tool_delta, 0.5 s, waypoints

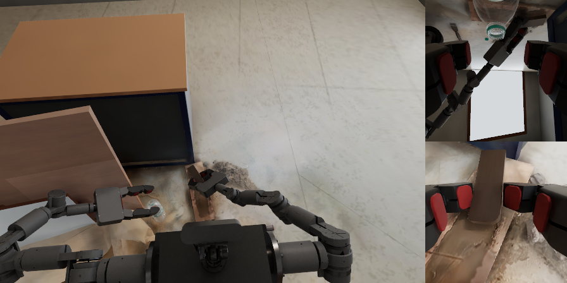R -105 1576 708, -43 72 55, 79 0 61, 22. L -330 1318 457, 81 51 30, -32 -5 94, 106. Camera 1619, -1 85 53, 100 1 0

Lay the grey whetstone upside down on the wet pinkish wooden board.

R500500500500500500528
